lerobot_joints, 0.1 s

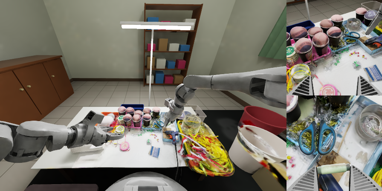R joints 45 -41 -111 -85 117 -56 -26, 586 -175 100, 25 6 -97, 48 -87 7, 57. L joints 74 43 -33 -154 -74 79 4, 404 172 220, 61 -43 -66, -55 -83 3, 78. Base. Camera 34 25 673, 86 0 -50, 1 -100 1
{"right_j1.pos": 44.6, "right_j2.pos": -40.9, "right_j3.pos": -111.2, "right_j4.pos": -84.8, "right_j5.pos": 117.3, "right_j6.pos": -55.6, "right_j7.pos": -25.7, "right_grip.pos": 47, "left_j1.pos": 73.7, "left_j2.pos": 42.8, "left_j3.pos": -32.8, "left_j4.pos": -154.2, "left_j5.pos": -74.2, "left_j6.pos": 78.8, "left_j7.pos": 4.3, "left_grip.pos": 65, "forward.pos": 0.0, "left.pos": 0.0, "turn_left.pos": 0.0}

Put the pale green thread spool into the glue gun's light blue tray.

{"right_j1.pos": 43.5, "right_j2.pos": -41.0, "right_j3.pos": -109.7, "right_j4.pos": -81.8, "right_j5.pos": 114.1, "right_j6.pos": -58.1, "right_j7.pos": -23.7, "right_grip.pos": 39, "left_j1.pos": 67.8, "left_j2.pos": 52.8, "left_j3.pos": -24.9, "left_j4.pos": -149.3, "left_j5.pos": -97.3, "left_j6.pos": 74.1, "left_j7.pos": 27.0, "left_grip.pos": 66, "forward.pos": -0.1, "left.pos": -0.3, "turn_left.pos": 0.0}
